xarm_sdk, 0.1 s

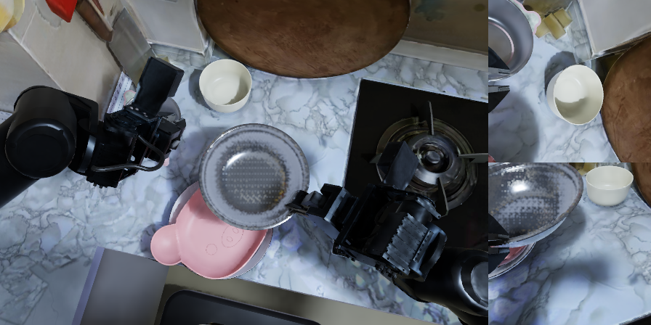R 325 -24 132, 23 57 -79, -30 -73 -61, 8. L 429 222 115, 58 -11 -81, -30 -95 -9, 12. Camera 167 33 782, 31 7 -95, 21 -98 0
right.set_servo_cartesian([324.7, -24.0, 131.6, -142.1, -0.1, -22.0])
right.set_gripper_position(64)
left.set_servo_cartesian([428.6, 221.8, 114.6, -173.6, -35.7, -21.4])
left.set_gripper_position(97)

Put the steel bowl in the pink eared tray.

right.set_servo_cartesian([283.2, -1.1, 133.1, -142.3, 0.4, -15.6])
right.set_gripper_position(0)
left.set_servo_cartesian([428.7, 221.6, 114.7, -173.6, -35.7, -21.4])
left.set_gripper_position(93)
